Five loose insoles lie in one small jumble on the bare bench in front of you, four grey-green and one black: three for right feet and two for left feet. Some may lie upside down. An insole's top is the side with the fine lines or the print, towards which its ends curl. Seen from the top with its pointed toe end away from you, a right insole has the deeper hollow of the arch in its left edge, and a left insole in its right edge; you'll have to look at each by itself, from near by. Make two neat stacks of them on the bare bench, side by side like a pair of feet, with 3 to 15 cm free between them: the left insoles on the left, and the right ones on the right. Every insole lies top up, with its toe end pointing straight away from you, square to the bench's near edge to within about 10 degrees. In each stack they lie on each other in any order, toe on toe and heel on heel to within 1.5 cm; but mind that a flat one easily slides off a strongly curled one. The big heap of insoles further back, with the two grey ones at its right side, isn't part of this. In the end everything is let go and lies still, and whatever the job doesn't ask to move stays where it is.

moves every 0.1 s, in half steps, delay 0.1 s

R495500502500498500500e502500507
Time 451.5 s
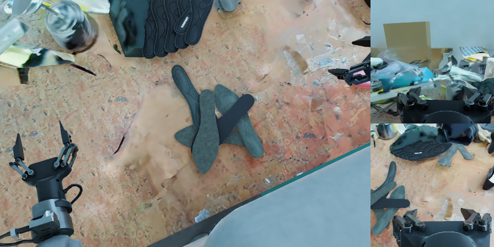C577 R587720343459583539568498574090e653630233 L424713301471525592595502530089e473697148

R484504507501488496500e503498525
R466510515505476493500e508496550
R449514521505462491500e508496578
R430522520506450490500e507498604
R414530518508442486500e501500625
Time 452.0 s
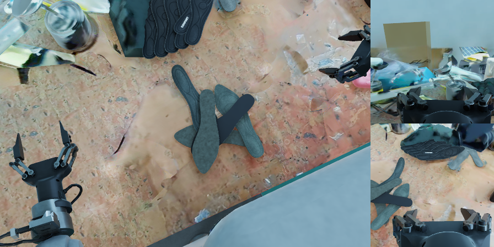C577 R580722346456583534551493586090e654629244 L424713301471525592595502530089e473697148

R398540508506432485500e490502642
R387548497505422482500e476506656
R387558488503416480500e460514665
R383564474503412480500e442520666
R387570465504408478500e424526664
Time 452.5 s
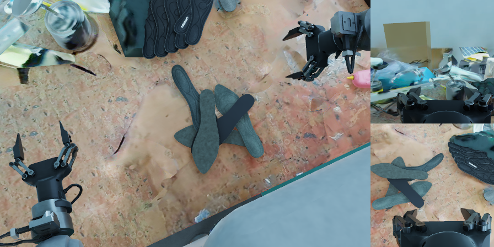C577 R556733346456589509488484598090e649631278 L424713301471525592595502530089e473697148

R393576455502408477500e407536657
R401574457503408475500e392540647
R407568464507410477500e381544632
R412566466509414478500e373548612
R419560471509420476500e372548594
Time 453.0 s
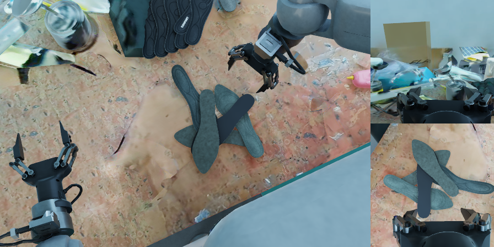C577 R534750337480597487419491558090e626640312 L424713301471525592595502530089e473697148

R421550476510428478500e372548575
R423540483511436483500e382544557
R432532487510446485500e396540541
R441524492509456488500e412532528
R452516492507468492500e433524517
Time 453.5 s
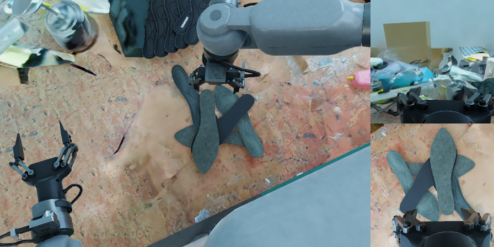C577 R518761334504600492400504505090e600650328 L424713301471525592595502530089e473697148

R470508495506482496500e460514510
R486504497503492499500e481508504
hold
hold
hold
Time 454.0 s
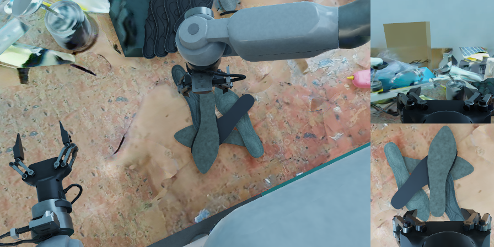C577 R513762333507600496400507493090e592652330 L424713301471525592595502530089e473697148

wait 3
R501508492500500500474
R502518484500500500474
R502524477498500499481
R504524474e487488506
R503524475e486484508
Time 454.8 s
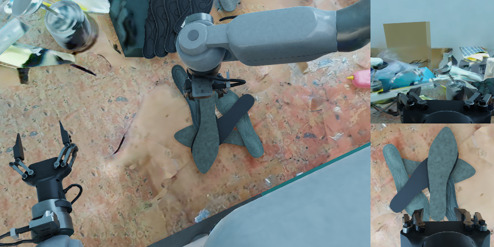C577 R514766331507600496400507493065e591654330 L424713301471525592595502530089e473697148

R505520481
R501520481
R501520481
R503524482
R504528484e490498503
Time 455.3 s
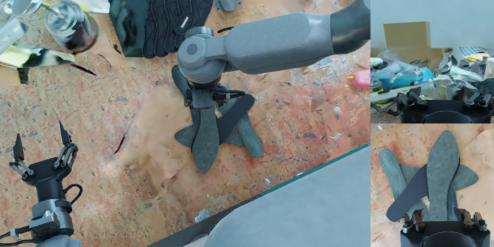C577 R514771327508600496401507493064e589653331 L424713301471525592595502530089e473697148

R505530487e488498504
R505526493
R503524497
R504528495
R504522495
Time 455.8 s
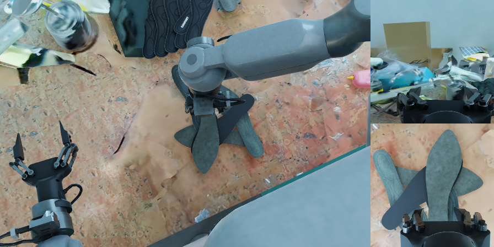C577 R515777324508600496401507493064e587654331 L424713301471525592595502530089e473697148

R503516497
R503510499500500500460
R503506499500500500460
R501502498500500500465
R500500500500500500477
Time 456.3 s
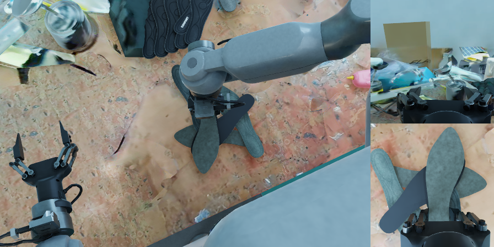C577 R515780324508600496401507493043e587656331 L424713301471525592595502530089e473697148

R500500500500500500478
R500500500500500500478
R500494500
R500486500
R501472498
R500462500
R497442503
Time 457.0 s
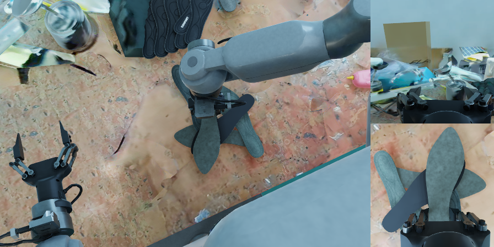C577 R516777324508600495401508493042e588654331 L424713301471525592595502530089e473697148

R497426503
R494416504e517444506
R496416505e516440508
R499448508
R500480506
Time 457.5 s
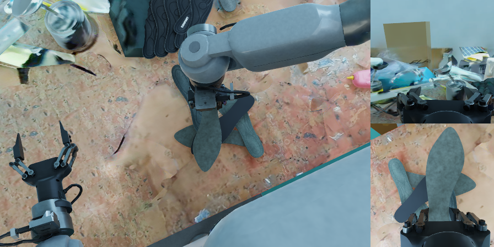C577 R515760324508600495401508493042e591645332 L424713301471525592595502530089e473697148

hold
hold
hold
R495494496489512500490 L512506502497506492481
R487490495479524498490 L523512502496512483481
R479490505475530497490 L525506503496516481486e457494494
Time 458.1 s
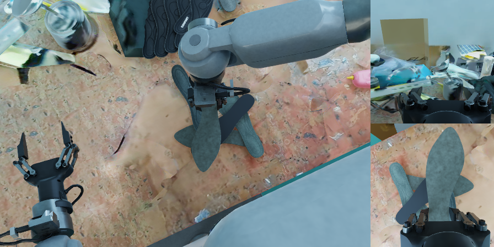C577 R515758323508599490400508498042e591643332 L426715301475528593596498527079e472697148

R478490500474528496490e474492507 L523508502495516481500e451494494
R478490500474528496490e473486509 L523510502494516483500
R478490507477528498490 L522512504495514481500
R479490505477528498490 L522514504495514481500
R480490501475528497490 L522512504495514481500e450494502
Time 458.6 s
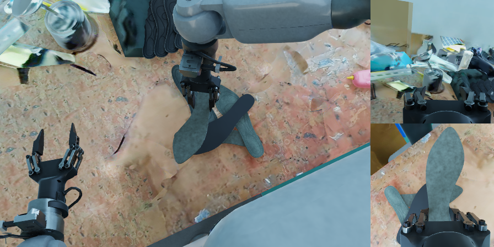C577 R510755322505594465403513521042e586643334 L434717302494535593597481513070e463697148

R481492499474528496490e474496505 L523512502494516483500e440490500
R479492498474530496490e472494506 L525514503494516483500
R483492506476528495490 L525514503493514480500
R481490504476528495490 L522514504493514480500e440488507
R481492499474528496490 L520512503495516481500e423478505
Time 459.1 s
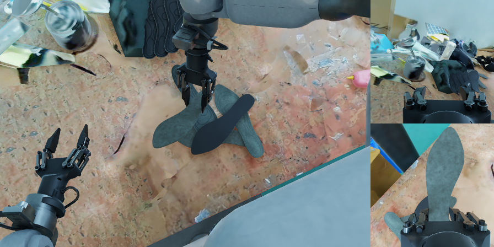C577 R506752320496582444412523540042e582644334 L441720302514539591593464502070e452696150

R480494497474528496490e480508501 L523518502494516483500
R479494498474530496490e480504503 L525518501495516481500
R484494502476528495490 L526516504495516481500e435480513
R484494502476528495490 L522516504492514482500e423472515
R484494496474528496490 L523518500492516482500
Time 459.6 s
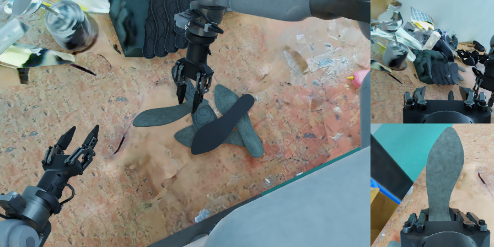C577 R501749319482567428425537554042e579648334 L447723303533539586585448491070e437692153

R482494495474528496490 L527516502493516480500
R482494497474528496490e494514498 L523518502493514480500e442482527
R482494497474530496490e494512498 L524516505495514481500e434474528
R486496497474528494490 L523520500494516483500
R486494497474528494490 L525518501493516480500
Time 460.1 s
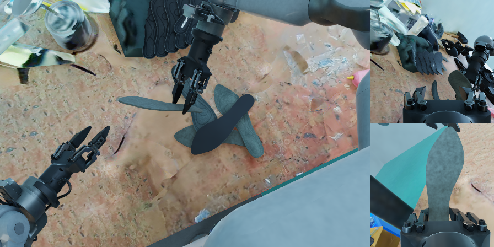C577 R495746318464550421441553560042e579653333 L454726303552536578572433483070e423688159

R486494497474528494490 L523516502493516480500e455488538
R484492498474528496490 L522516504493514480500e449482543
R484492498474528496490 L523520502492516482500
R484494496474528496490 L526518504493516480500
R484494496474530496490 L521516506495514481500e473500548
